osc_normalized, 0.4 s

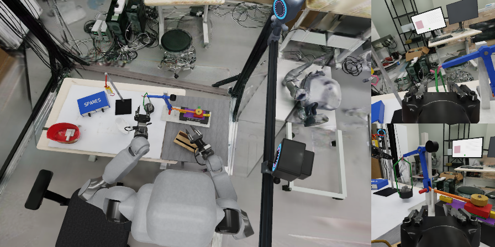R 477 -20 148, 77 60 -21, 61 -79 0, 34. L 548 268 251, 93 17 -32, 10 -97 -24, 40. Camera 62 -32 1294, 36 2 -93, 10 -99 1

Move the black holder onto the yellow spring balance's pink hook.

[0.000, 0.000, 0.000, 0.000, 0.000, 0.000, 0.23, 0.045, 0.007, -0.026, -0.013, 0.031, 0.024, 0.09]
